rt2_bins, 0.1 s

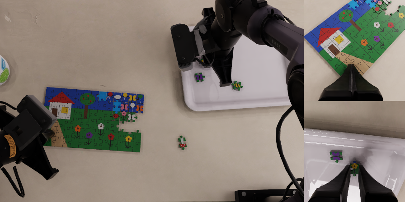R 327 -187 22, -1 0 -100, 98 20 -1, 13. L 150 136 15, 33 -41 -85, -74 -67 3, 0. Camera -6 4 836, 28 -9 -96, 2 -100 9

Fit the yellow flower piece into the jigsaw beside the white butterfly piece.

0 128 128 127 128 128 128 237 128 128 128 128 128 128 255
